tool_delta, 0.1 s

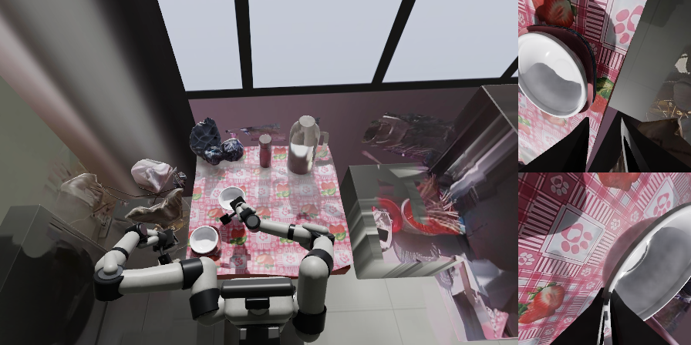R -131 1233 634, -20 83 52, -55 -53 64, 4. L -416 1218 442, 35 92 16, -88 38 -28, 28. Camera 1347, -2 83 56, 100 3 0

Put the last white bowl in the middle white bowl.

R554494465499507490501 L500500500500500500501
